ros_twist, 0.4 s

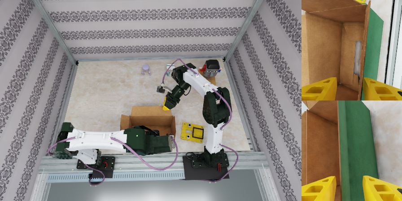R 251 -71 169, -49 61 -62, 74 -8 -67, 30. L 72 -14 197, 42 -27 -87, -90 -2 -43, 29. Camera -151 2 956, 49 0 -87, -2 -100 -1

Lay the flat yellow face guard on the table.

right_twist: {linear: {x: -0.017, y: -0.153, z: 0.006}, angular: {x: 0.09, y: -0.32, z: -0.11}}
right_gripper: {position: 0.039}
left_twist: {linear: {x: 0.066, y: 0.083, z: 0.080}, angular: {x: -0.01, y: 0.22, z: 0.24}}
left_gripper: {position: 0.030}
